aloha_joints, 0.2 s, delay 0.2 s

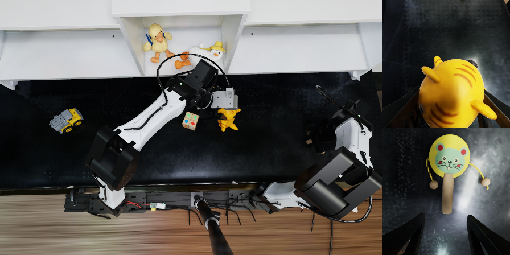R joints -44 95 59 -49 4 30, 205 -467 46, 1 -11 -99, -97 -25 2, 50. L joints -39 114 90 -38 38 49, 299 -135 127, -11 -71 -69, -99 15 0, 54. Camera 53 -1 870, 25 -2 -97, -3 -100 2
[-0.687, 1.987, 1.579, -0.664, 0.662, 0.848, 0.59, -0.766, 1.658, 1.033, -0.848, 0.065, 0.529, 0.54]

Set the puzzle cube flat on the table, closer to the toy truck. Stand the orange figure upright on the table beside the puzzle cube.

[-0.690, 2.006, 1.571, -0.656, 0.673, 0.849, 0.15, -0.766, 1.658, 1.033, -0.848, 0.065, 0.529, 0.53]
